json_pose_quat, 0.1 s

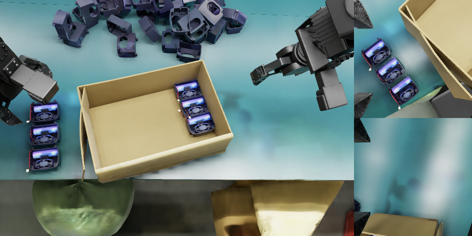R 532 -302 193, 20 6 -98, -28 96 0, 107. L 457 276 161, -2 -5 -100, -87 49 -1, 103. Camera 144 -7 850, 38 -8 -92, -1 -100 8
{"right": {"position": [0.532, -0.302, 0.193], "rotation": [0.102, -0.142, 0.984, 0.014], "gripper": 0.107}, "left": {"position": [0.457, 0.276, 0.161], "rotation": [0.022, 0.505, -0.863, 0.017], "gripper": 0.103}}

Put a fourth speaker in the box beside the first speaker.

{"right": {"position": [0.531, -0.304, 0.192], "rotation": [0.102, -0.142, 0.985, 0.011], "gripper": 0.108}, "left": {"position": [0.468, 0.282, 0.144], "rotation": [-0.026, 0.403, -0.915, -0.006]}}
